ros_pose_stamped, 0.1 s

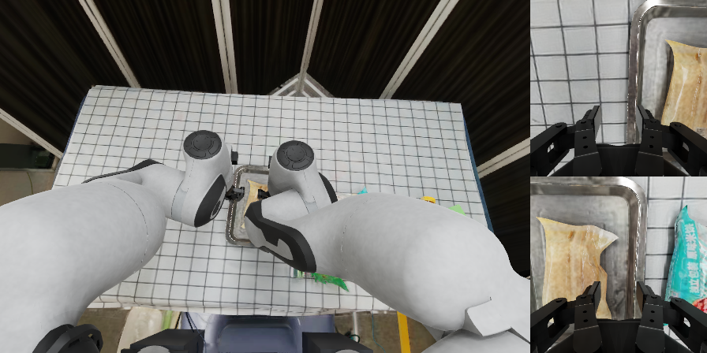R 445 -67 68, 1 0 -100, -5 -100 0, 41. L 453 101 73, -1 0 -100, -6 -100 0, 41. Camera 210 -6 865, 37 -2 -93, 2 -100 3
right_pose: {position: {x: 0.4449, y: -0.0670, z: 0.0677}, orientation: {x: -1.000, y: 0.023, z: -0.003, w: 0.002}}
right_gripper: {position: 0.0411}
left_pose: {position: {x: 0.4529, y: 0.1011, z: 0.0728}, orientation: {x: -1.000, y: 0.028, z: 0.005, w: 0.000}}
left_gripper: {position: 0.0408}

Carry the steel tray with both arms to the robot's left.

right_pose: {position: {x: 0.4543, y: -0.0949, z: 0.0591}, orientation: {x: -1.000, y: 0.018, z: -0.002, w: 0.001}}
right_gripper: {position: 0.0413}
left_pose: {position: {x: 0.4680, y: 0.0753, z: 0.0556}, orientation: {x: -1.000, y: 0.024, z: 0.003, w: 0.000}}
left_gripper: {position: 0.0411}
